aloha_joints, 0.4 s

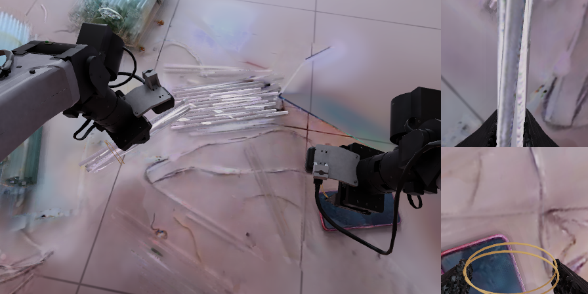R joints -13 86 55 -52 -15 -89, 276 -238 72, 17 22 -96, 96 -25 12, 61. L joints -8 113 84 -53 12 42, 390 132 60, 9 -22 -97, -79 -61 6, 14. Camera 122 -7 581, 42 -3 -91, -3 -100 2
[-0.134, 1.975, 1.469, -0.933, 0.205, 0.741, 0.15, -0.222, 1.504, 0.963, -0.902, -0.257, -1.551, 0.64]

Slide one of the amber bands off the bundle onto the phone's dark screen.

[-0.189, 1.898, 1.400, -0.839, 0.095, 0.361, 0.13, -0.287, 1.576, 0.960, -0.966, -0.088, -1.679, 0.58]
